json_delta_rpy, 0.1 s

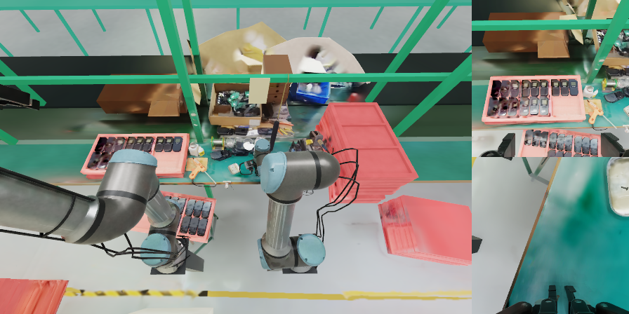R 473 -148 17, 0 0 -100, 94 34 0, 12. L 270 525 785, 49 0 -87, -1 -100 -1, 88. Camera -101 -16 1126, 53 0 -85, -1 -100 -1

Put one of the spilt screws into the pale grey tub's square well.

{"right": {"grip": 0.14}}
